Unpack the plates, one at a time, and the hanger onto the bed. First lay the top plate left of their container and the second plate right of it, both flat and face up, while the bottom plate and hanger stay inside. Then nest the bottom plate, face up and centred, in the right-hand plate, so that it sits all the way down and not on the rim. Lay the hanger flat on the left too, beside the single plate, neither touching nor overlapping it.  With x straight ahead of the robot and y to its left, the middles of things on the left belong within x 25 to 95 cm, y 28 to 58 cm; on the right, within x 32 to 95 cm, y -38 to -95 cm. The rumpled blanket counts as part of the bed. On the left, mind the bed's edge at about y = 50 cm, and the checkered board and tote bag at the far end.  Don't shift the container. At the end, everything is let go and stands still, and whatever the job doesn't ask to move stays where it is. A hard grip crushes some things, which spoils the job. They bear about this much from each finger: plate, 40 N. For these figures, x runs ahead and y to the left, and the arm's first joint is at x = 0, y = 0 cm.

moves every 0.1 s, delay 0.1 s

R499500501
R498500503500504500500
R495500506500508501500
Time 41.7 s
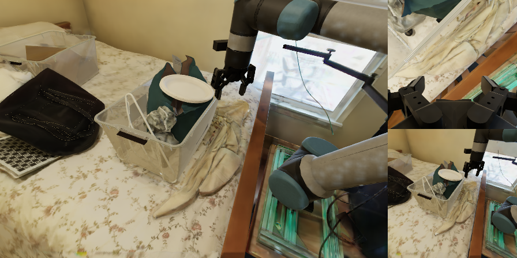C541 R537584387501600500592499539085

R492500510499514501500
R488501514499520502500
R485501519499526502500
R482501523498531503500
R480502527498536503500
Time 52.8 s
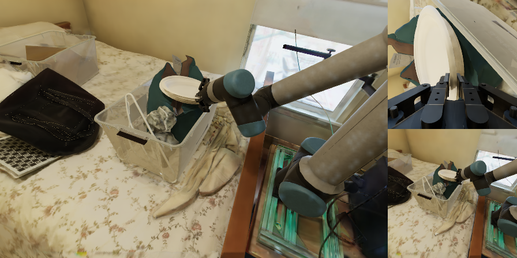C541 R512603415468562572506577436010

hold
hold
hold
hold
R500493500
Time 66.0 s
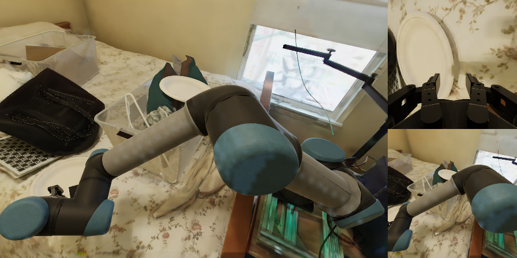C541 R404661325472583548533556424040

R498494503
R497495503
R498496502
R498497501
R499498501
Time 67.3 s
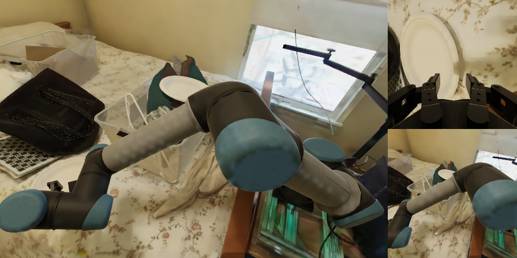C541 R404657327472584547533554423040

R553403576473504490500
R548420563477503492500
R564410563473504492500
R575407557471504494500
R563427543477503496500
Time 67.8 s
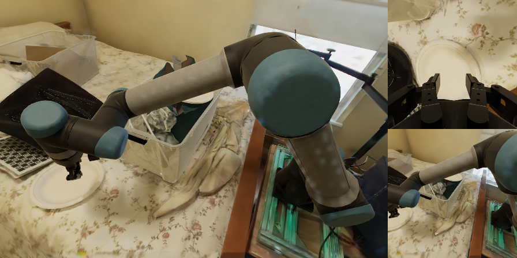C541 R416632347480594526534532411040

R570425538476504497500
R567433529478504499500
R558445521481503499500
R543462513486502499500
R528479507491501499500
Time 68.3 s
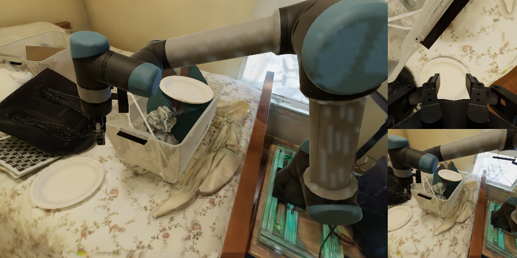C541 R435609358483598504531509405040

R516491503495501499500
R509498501
R505501500
R503503499
R502503499
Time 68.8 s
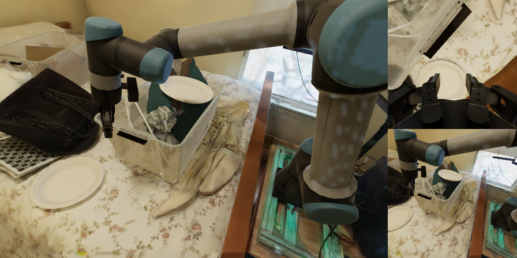C541 R440604360483599498530503405040

R501503499
hold
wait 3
R503499508
R514494531
R533487562
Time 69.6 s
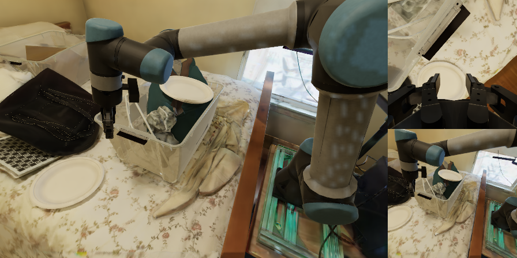C541 R441605360484599498530503405040

R556480596500500499500
R582474622
R571478601
R589477607499500498500
R568483576
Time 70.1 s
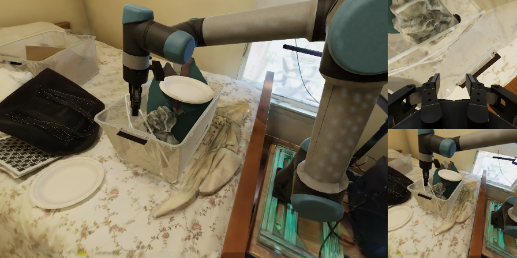C541 R457600387485599498530502405040

R587481583498501499500
R603481585
R586485568
R596485565
R596488556498500501500
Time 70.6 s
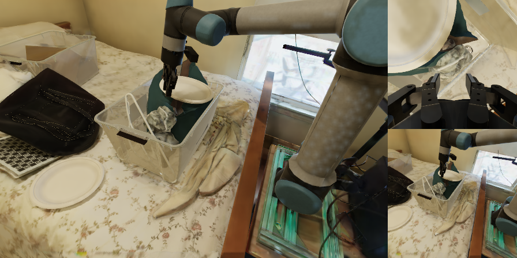C541 R483595412486599496529500404040

R592489548
R576492536
R552494523
R531497512
R516498506
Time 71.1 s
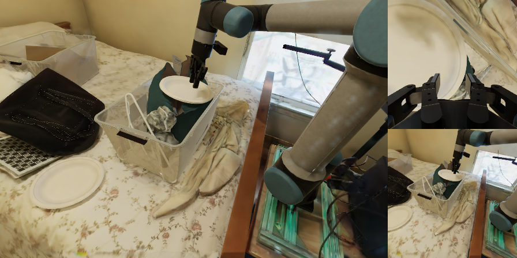C541 R508592425486599495529499404040

R507499502
R503499501
hold
hold
hold
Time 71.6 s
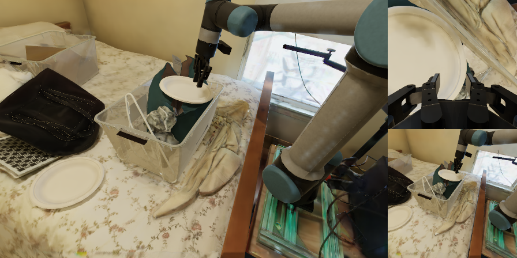C541 R510592426485599495529499404040

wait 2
R500505496
R499510493
R499514490
R498517487500500499500
R497518486
R497516488
R497517489
